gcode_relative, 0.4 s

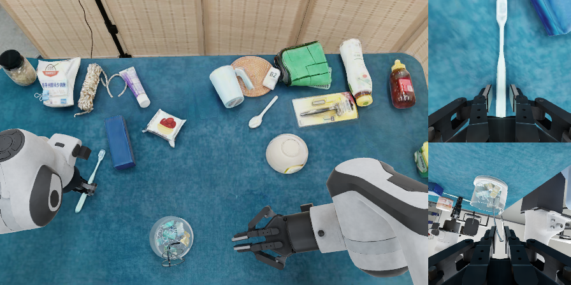R 286 -58 145, -21 89 -41, -93 -31 -20, 12. L 390 372 19, -1 -1 -100, -17 -99 1, 26. Camera 242 -13 828, 36 5 -93, 10 -100 -2

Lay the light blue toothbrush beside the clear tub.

T1 G91 G1 X23.5 Y-52.5 Z12.9 A-1.0 B3.4 C-1.1 S12.0
T2 G91 G1 X0.0 Y0.0 Z0.0 A0.0 B0.0 C0.0 S26.1
